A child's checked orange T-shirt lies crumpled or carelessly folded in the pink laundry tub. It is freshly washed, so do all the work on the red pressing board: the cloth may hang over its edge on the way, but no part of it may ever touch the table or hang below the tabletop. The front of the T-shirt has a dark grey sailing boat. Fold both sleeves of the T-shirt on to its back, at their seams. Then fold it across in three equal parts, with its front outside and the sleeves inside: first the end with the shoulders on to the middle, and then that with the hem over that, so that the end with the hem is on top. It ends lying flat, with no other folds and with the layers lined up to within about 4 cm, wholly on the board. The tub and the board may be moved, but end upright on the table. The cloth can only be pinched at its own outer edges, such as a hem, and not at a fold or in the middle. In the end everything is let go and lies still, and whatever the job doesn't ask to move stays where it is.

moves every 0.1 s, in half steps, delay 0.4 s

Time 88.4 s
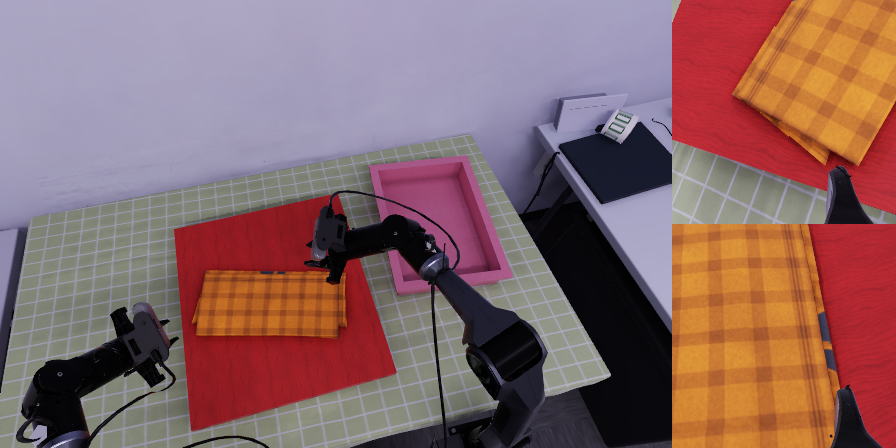C559 R492700353428567518515490598034 L422697313532573560553538424028

R567488513493548505500
R537500510496526501500
R513508505498508500500
R506510501
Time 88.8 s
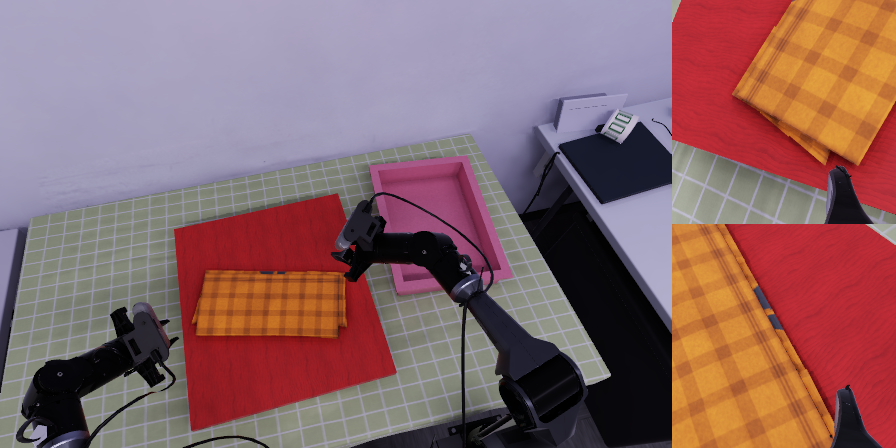C559 R508694354437566540550495586034 L422697313532573560553538424028

R506508501
R503506503
R503506503
R502504502
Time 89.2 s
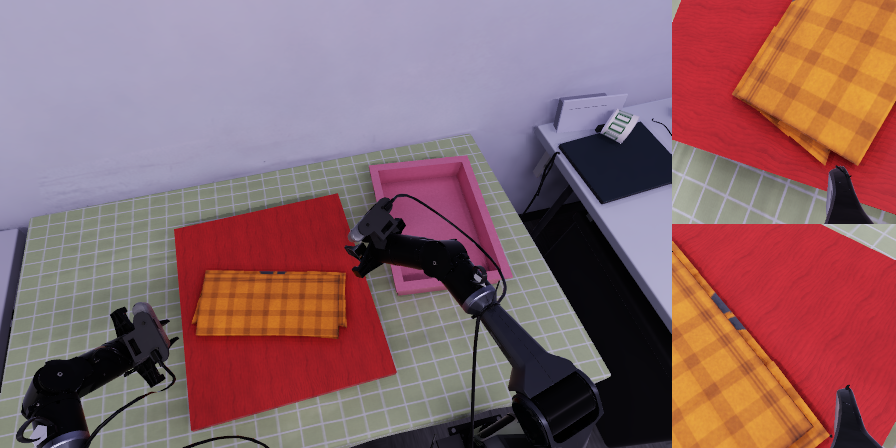C559 R512693355440566546559498581034 L422697313532573560553538424028

R502504500
R502504500
hold
hold
hold
